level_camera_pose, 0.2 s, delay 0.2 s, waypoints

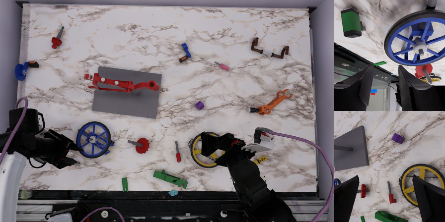R 156 671 -25, -13 59 79, 84 50 -23, 89. L -299 768 -80, 19 98 -11, 48 0 88, 36. Camera 853, 1 100 8, 100 -1 0
R539668244487559579584550477089 L425692230519598489548500588036

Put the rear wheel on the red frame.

L426700230519598490548500588035
